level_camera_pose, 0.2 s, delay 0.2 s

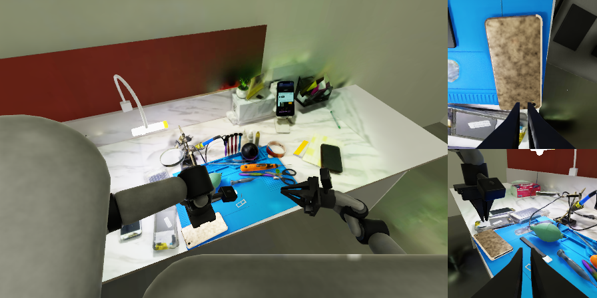R 182 561 369, -98 1 22, 22 0 98, 7. L -67 625 307, 3 100 2, 40 1 -92, 7. Base. Camera 721, 0 72 70, 100 0 0
R545640342402501522522500598007 L483656327503600502540501408007 B500500500

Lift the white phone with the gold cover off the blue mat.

R545640342402501522522500598008 B516488511
